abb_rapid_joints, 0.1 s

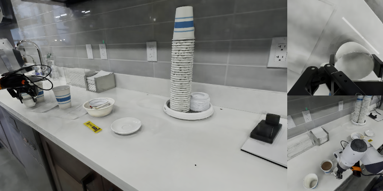R joints 6 26 41 -124 -42 153 36, 410 462 34, 18 17 -97, -68 73 0, 64. Camera 133 -581 337, 75 57 -34, 59 -80 -5
MoveAbsJ [5.8,26.5,41.4,-123.5,-41.9,152.5,36.0], vmax, fine, tool0;
g_MoveTo 63.6;

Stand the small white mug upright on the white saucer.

MoveAbsJ [4.6,25.3,42.7,-124.1,-40.2,151.6,34.7], vmax, fine, tool0;
g_MoveTo 35.0;
